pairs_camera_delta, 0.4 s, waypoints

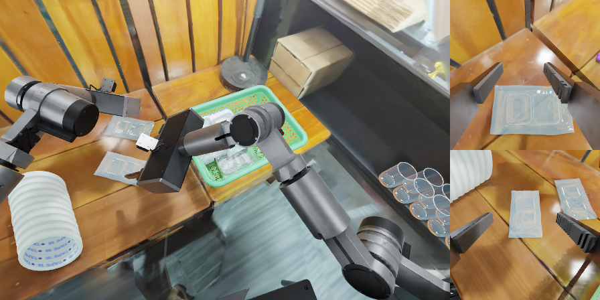R -204 23 491, -76 17 62, 22 -84 50, 78. L -287 -135 604, -1 -18 98, 98 17 5, 50. Camera 559, 12 -48 -87

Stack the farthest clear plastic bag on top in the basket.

R: position x=-26 y=+39 z=+72 rotation rx=+0.1 ry=+0.5 rz=-0.2 grip=+7 | L: position x=+0 y=+0 z=+0
